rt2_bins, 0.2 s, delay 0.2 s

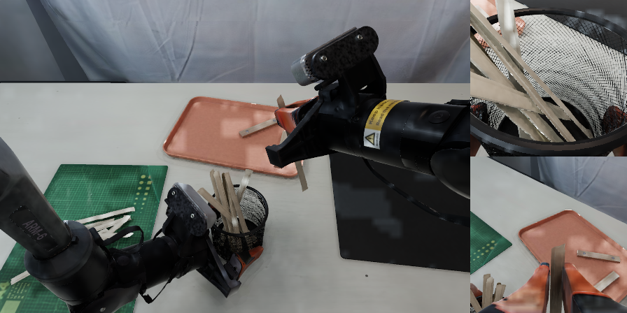R 309 -78 230, 73 52 -44, 60 -80 6, 6. L 256 -7 36, 56 -72 -42, -79 -61 0, 86. Camera -12 -14 483, 70 1 -72, 0 -100 -1

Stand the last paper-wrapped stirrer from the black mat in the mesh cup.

0 121 146 108 147 134 147 255 128 128 128 128 128 128 54
